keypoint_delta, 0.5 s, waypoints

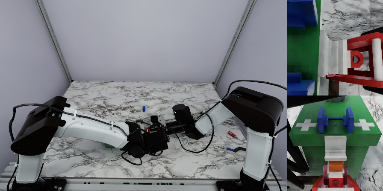R 33 579 400, -94 34 -4, -4 1 100, 37. L 0 594 352, 7 81 58, 99 -11 4, 22. Camera 643, 1 65 76, 100 -1 0

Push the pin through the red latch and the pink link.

R500500499498500539502500465 L502501496505506491495506493
